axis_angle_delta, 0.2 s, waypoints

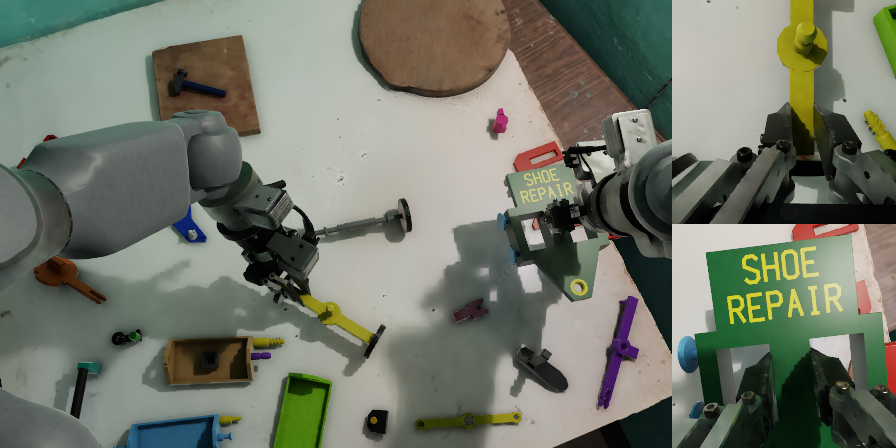R 490 -139 129, 25 7 -97, 26 -97 0, 26. L 379 200 37, -34 -39 -85, -88 46 14, 16. Camera 183 140 922, 33 2 -94, 6 -100 0

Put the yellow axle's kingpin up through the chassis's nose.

right position: 0.0 0.1 0.0; rotation: -0.69 -0.60 0.40 0.1; gripper: 0.0
left position: -0.4 -0.5 2.3; rotation: -0.33 -0.94 0.05 0.4; gripper: 0.0
